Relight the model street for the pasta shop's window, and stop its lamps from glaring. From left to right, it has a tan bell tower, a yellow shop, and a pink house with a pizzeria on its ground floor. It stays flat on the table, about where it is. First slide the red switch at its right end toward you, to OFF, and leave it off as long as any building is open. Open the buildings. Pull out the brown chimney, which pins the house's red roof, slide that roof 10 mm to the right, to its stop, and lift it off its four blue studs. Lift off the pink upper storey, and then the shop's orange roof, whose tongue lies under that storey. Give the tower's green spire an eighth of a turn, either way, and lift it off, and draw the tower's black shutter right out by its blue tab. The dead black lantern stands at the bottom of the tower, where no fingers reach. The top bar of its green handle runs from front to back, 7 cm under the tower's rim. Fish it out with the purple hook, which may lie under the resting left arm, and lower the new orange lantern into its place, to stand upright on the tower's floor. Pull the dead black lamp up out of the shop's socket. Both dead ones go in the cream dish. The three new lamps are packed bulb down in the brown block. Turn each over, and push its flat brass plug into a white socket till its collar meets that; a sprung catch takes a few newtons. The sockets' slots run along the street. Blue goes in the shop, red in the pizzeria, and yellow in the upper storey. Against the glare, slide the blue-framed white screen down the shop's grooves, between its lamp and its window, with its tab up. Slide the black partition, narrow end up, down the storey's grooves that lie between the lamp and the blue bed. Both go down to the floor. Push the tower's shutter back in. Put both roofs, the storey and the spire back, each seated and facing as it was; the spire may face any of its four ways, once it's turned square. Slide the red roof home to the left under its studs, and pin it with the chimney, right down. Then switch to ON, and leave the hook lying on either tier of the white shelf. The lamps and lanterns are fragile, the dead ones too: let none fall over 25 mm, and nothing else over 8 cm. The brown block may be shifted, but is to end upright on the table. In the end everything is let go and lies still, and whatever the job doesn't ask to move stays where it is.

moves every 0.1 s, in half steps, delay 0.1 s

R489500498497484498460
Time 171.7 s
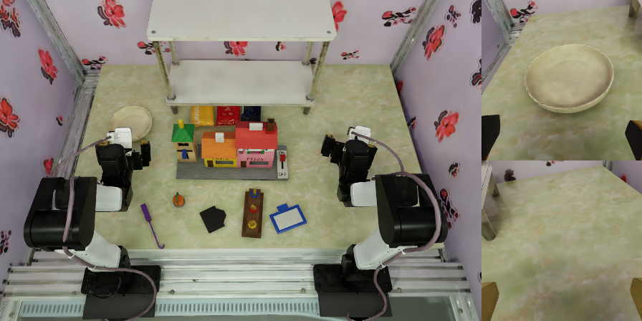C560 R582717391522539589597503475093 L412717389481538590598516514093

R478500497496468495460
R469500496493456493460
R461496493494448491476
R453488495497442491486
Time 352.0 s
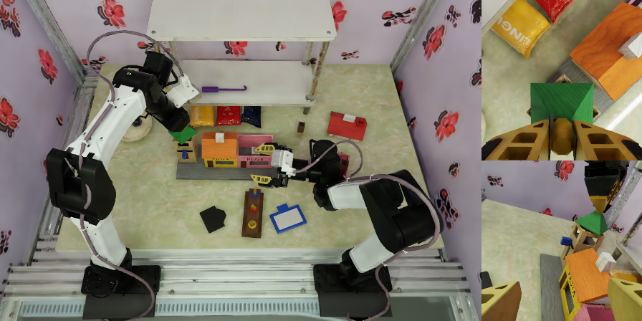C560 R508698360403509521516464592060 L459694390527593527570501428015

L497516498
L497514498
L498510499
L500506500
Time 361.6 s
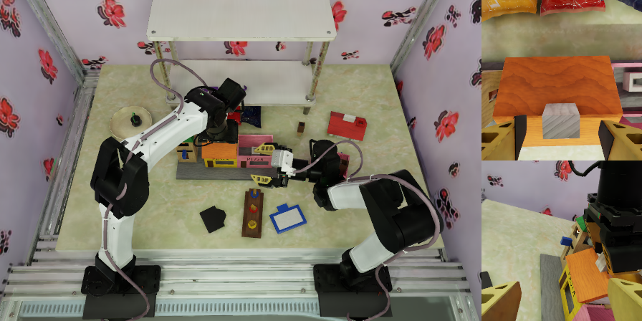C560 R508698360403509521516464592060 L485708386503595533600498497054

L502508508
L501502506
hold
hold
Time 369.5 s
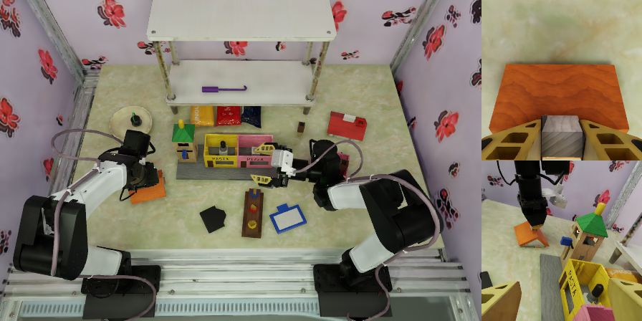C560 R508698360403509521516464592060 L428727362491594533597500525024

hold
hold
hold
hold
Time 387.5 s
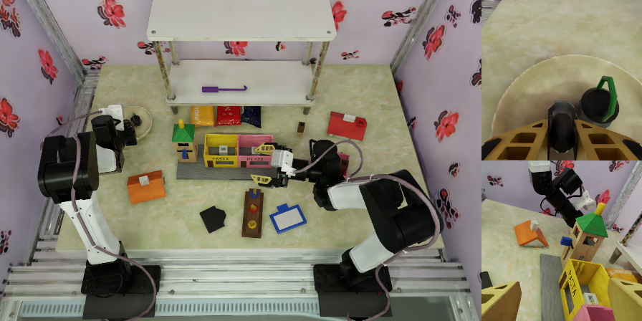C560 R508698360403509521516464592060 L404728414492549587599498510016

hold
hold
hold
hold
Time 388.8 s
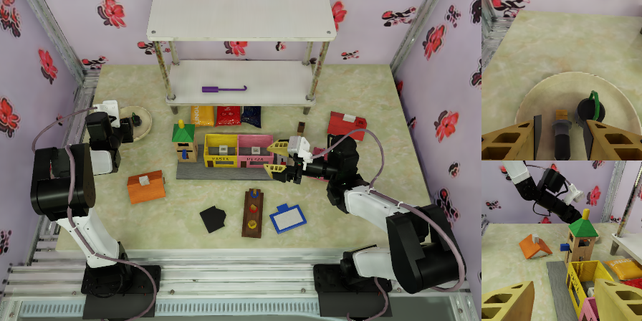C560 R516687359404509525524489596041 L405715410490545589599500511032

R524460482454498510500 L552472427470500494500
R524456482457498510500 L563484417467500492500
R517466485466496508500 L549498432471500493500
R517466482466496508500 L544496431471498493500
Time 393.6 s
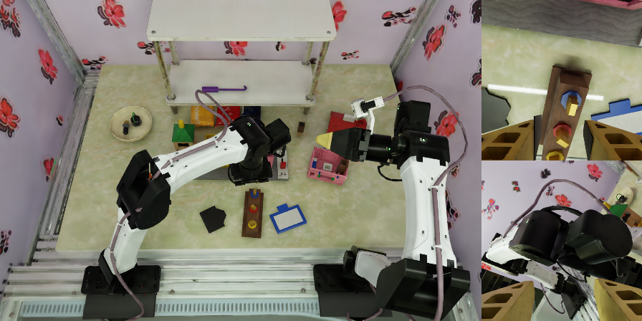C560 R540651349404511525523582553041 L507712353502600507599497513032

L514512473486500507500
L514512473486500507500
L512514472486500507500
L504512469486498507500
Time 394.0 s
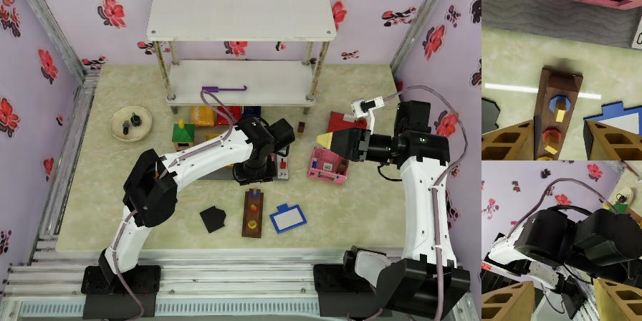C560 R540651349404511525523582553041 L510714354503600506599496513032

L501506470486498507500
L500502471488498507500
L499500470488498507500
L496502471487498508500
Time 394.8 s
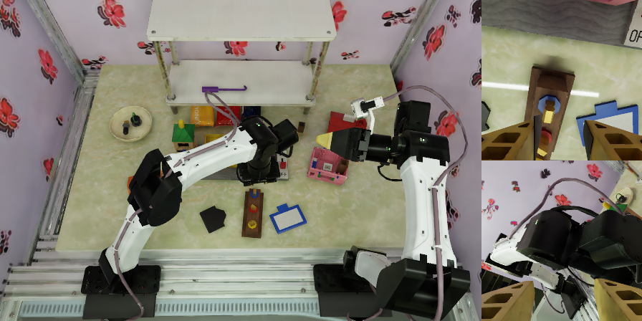C560 R540651349404511525523582553041 L512715353504600505599495513032

L480502479490498510500
L482502488494498508500
L487500494497500505500
L491500499
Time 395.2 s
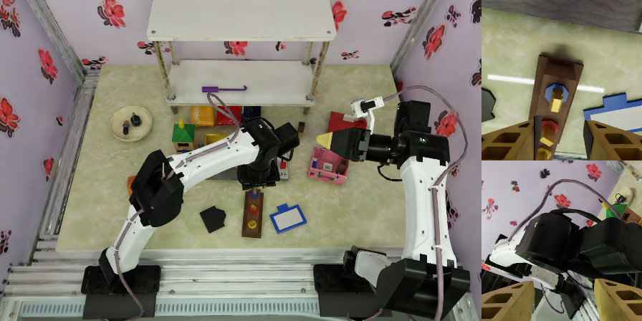C560 R540651349404511525523582553041 L511715350501600501599499514032

L496500499
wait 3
L499506502501510498500
L501514503501520498500
L499524502501530498500
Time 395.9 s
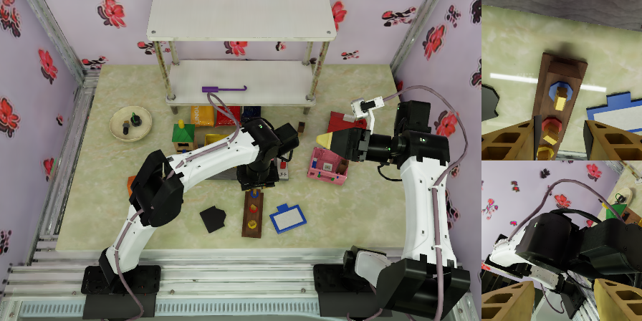C560 R540651349404511525523582553041 L510715350499600500599501513032

L502530504502538497500
L507532507503532495500
L512528511504526493500
L514526512506518492500
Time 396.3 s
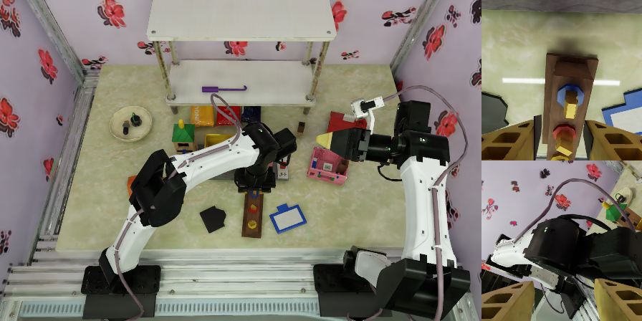C560 R540651349404511525523582553041 L508720349497600498600503499032

L512522511504514493500
L513522509504510493500
L513520509504506493500
L512526508504506493500
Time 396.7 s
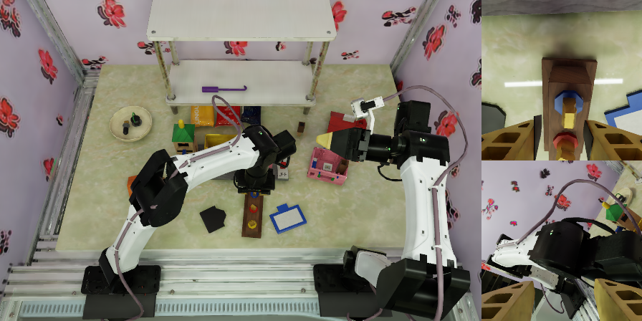C560 R540651349404511525523582553041 L509722349498600499600502495032

L510526510503504495500
L510520510503504495500
L513514509504504493500
L512514508503504495500
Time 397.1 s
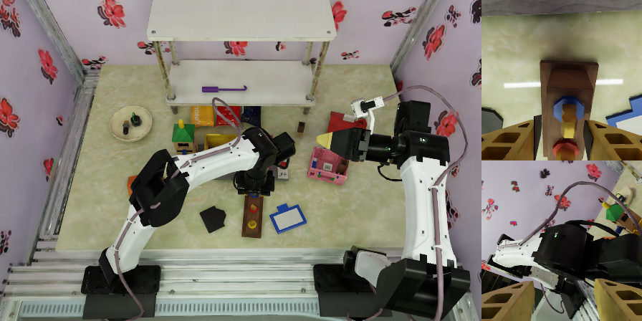C560 R540651349404511525523582553041 L509724349498600499600502494032

L509514508503504495500
L509512508503504495500
L509512508503504495500
L508508506
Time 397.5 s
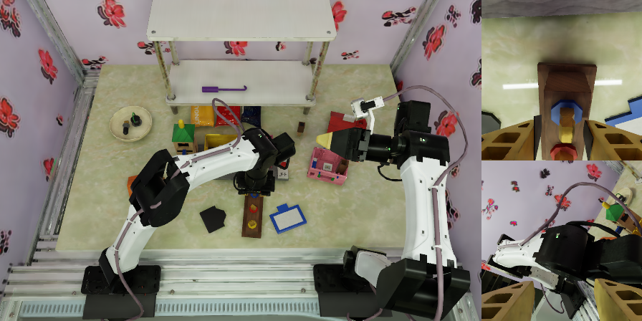C560 R540651349404511525523582553041 L509725349499600499600501494032

L507504504
L505502503
L502502501
hold
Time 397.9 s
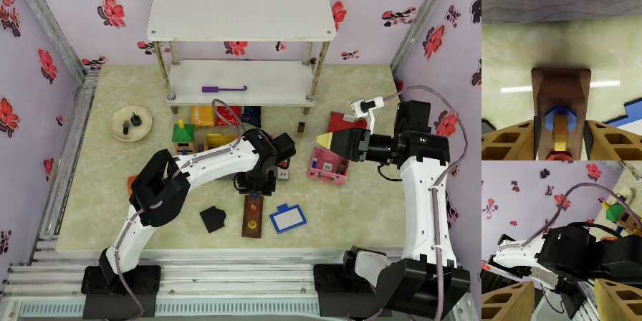C560 R540651349404511525523582553041 L510725350501600501600499493032

L498502499499500502468
L497502501499500502468
L497502501499500502488
L498500499499500502492
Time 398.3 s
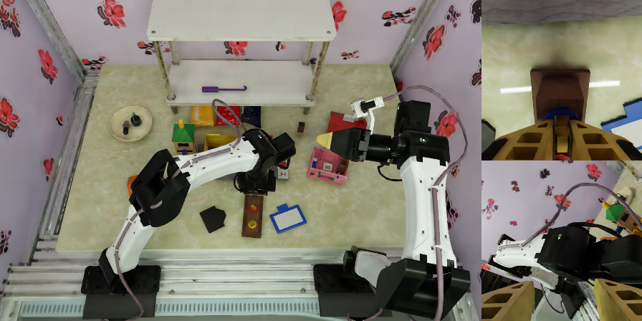C560 R540651349404511525523582553041 L510725350501600501600499492010

L498502499499500502492
L498500499499500502492
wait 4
L497474498
L497446498
L494418498
L494396498504502498492
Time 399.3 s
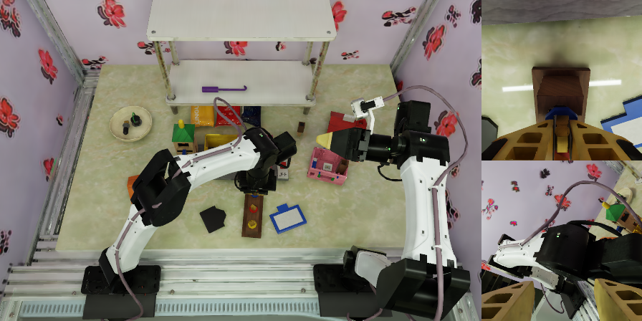C560 R540651349404511525523582553041 L511723350500600500600500492010

L492416497
L488424492517508492492
L484426492528516487492
L483418493542520480492
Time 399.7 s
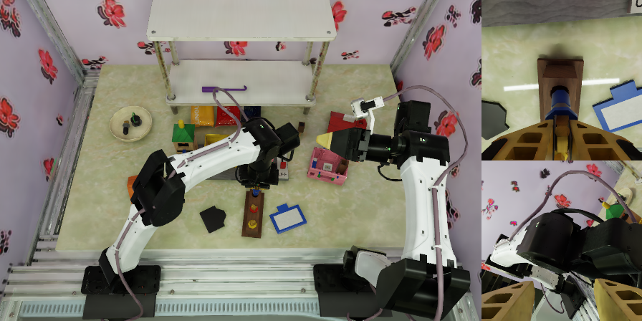C560 R540651349404511525523582552041 L510716350499600500600501491010

L496404502554526471492
L507402512561526464492
L511408520564526463492
L510414524562526465492
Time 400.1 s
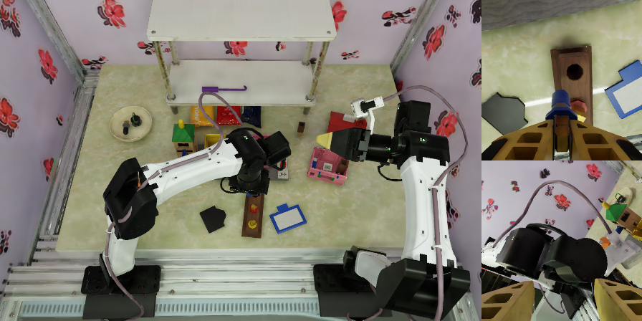C560 R540651349404511525523582552041 L505709346506599515598498478010

L514414526564526463492
L516410526565524462492
L515406525566524460492
L518400524566524460492
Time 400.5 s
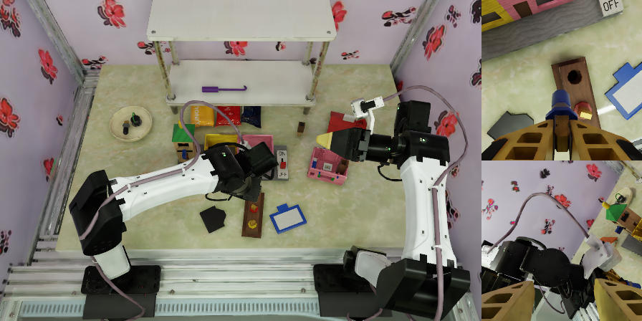C560 R540651349404511525523582552041 L503705345518593533593495464010

L518396524565524457492
L519394522565524457492
L518392520565524457492
L518388520565524457492
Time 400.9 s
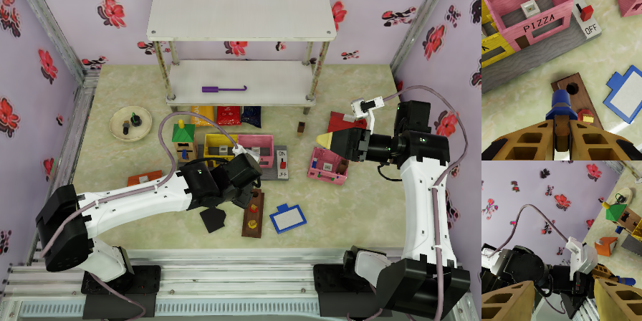C560 R540651349404511525523582552041 L501700345532582548586495450010

L516384518566524456492
L514382519566522453492
L510378517566522453492
L512374515567522451492
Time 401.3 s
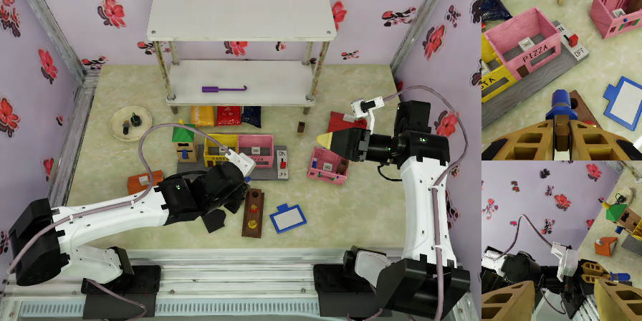C560 R540651349404511525523582552041 L501696345547567558578499437010

L508368513565524450492
L508366510565524450492
L505364506564526449492
L504364505565526447492
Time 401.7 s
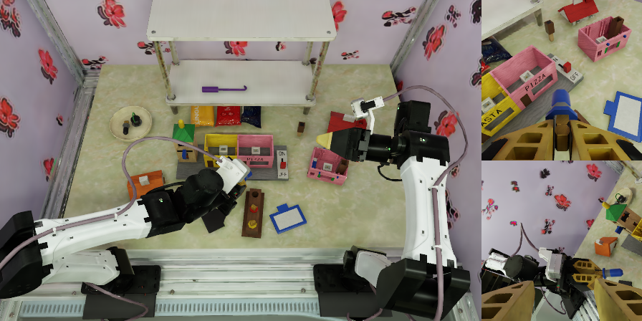C560 R540651349404511525523582552041 L500691346561548563569507428010

L501366498565528447492
L499366494565530447492
L497362491566530446492
L495362487568532447492
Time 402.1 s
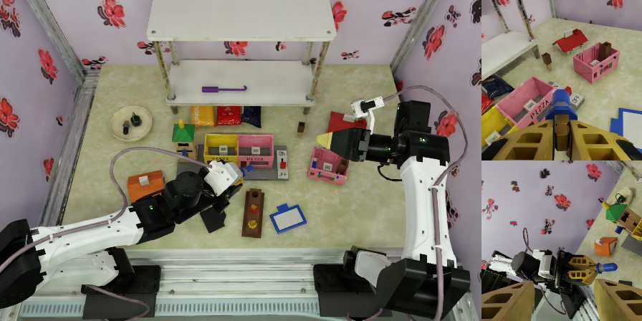C560 R540651349404511525523582552041 L499687346571532562561515422010

L492362480569532445492
R475506498502494501500 L490364476570534446492
R449512497502490501500 L487372472571534449492
R422518493503486499500 L487382469569534452492
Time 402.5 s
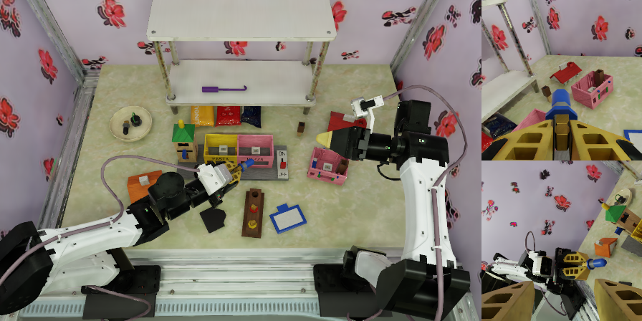C560 R539652349404511524522582552041 L499681347583507555552525418010

R412510501506488499500 L483386464568532454492
R434498516507496500500 L483390462561528457492
R440502520506500502500 L479392459557524459492
R446504519506502502500 L478398458553522461492
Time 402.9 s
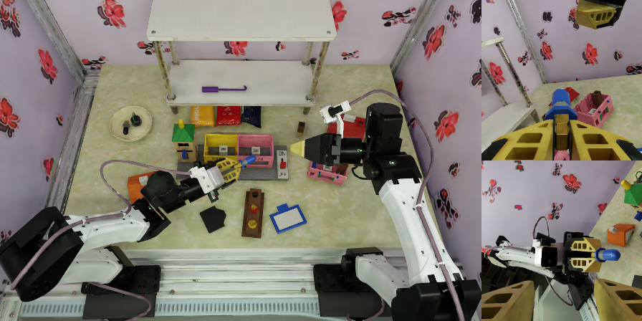C560 R526656347401511512516583553041 L499678348589490544545534417010

R445510516506500502500 L475406462548518465492
R451512515 L474416463543514469492
R462514517504504501500 L475422466536510471492
R468512515504504501500 L475430469530506477492
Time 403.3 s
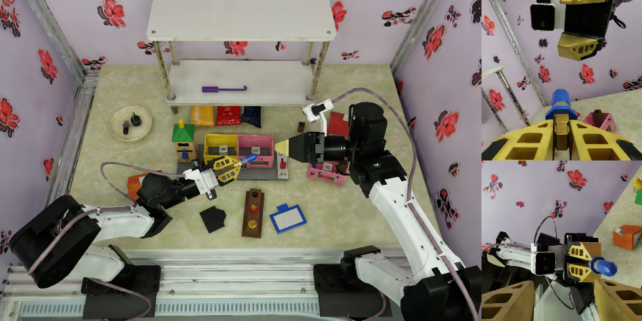C560 R518656347401511508514583555041 L499673346591478535541541418010

R474512514 L476438471526504479492
R478514511503504499500 L475444476522502481492
R479514510503502499500 L476446479520500482492
R479514510 L479452481518500484492
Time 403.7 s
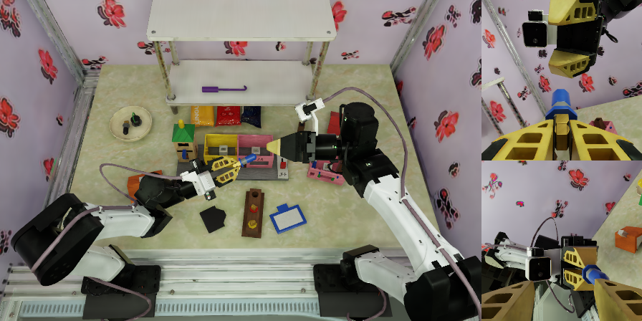C560 R514657348401510507513582555041 L498671345591474532540543419010

R478514507 L482454483516500484492
R481512506 L487460487513500487492
R488510507506504499500 L491474492507500493492
R492512509 L495488497
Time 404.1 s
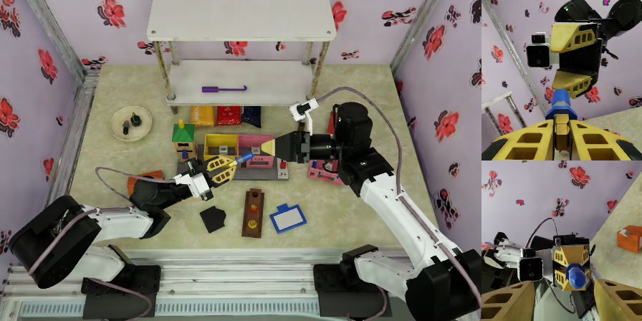C560 R511657348401510506512583555041 L497666343590467530543546422010

R494512508
R496512507 L502508504
R495510504 L502508504
R495510504 L502508504
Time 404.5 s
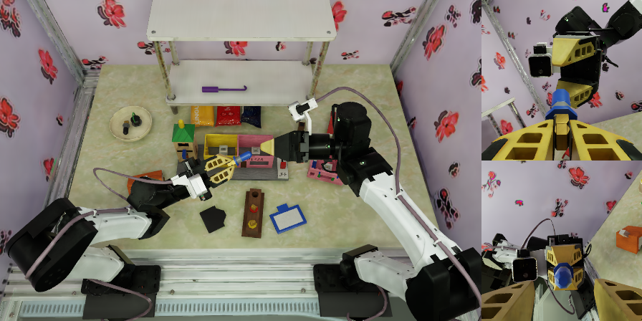C560 R511658348401511507512582555041 L496664342589464528543547423010

R497510505 L502508504
R498506503 L503508502
L503508502
L503508502
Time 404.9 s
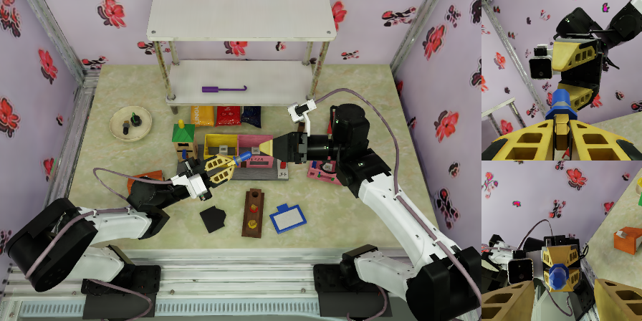C560 R511659349401511508514582555041 L496664342589464528543547423010

L503508502
L503508502
L503508502
L503506502
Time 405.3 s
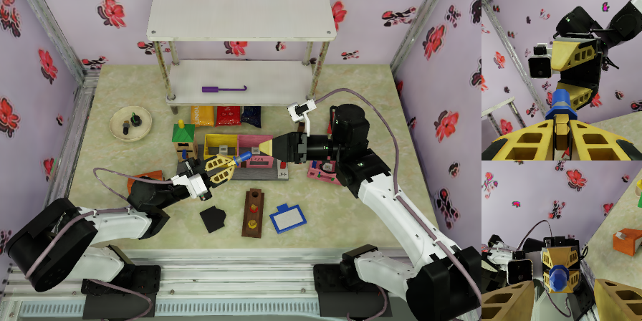C560 R510659349401511508514582556041 L496664342589465528543547423010

L502504501
hold
hold
hold
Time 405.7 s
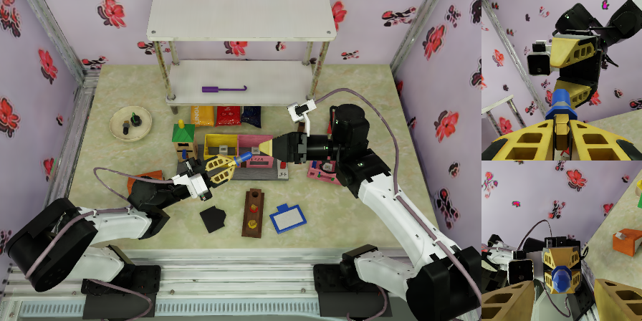C560 R510659349401511508514581557041 L496665342589466529543547423010

R486506493499498502500
R475508488
R475508488
R477502494
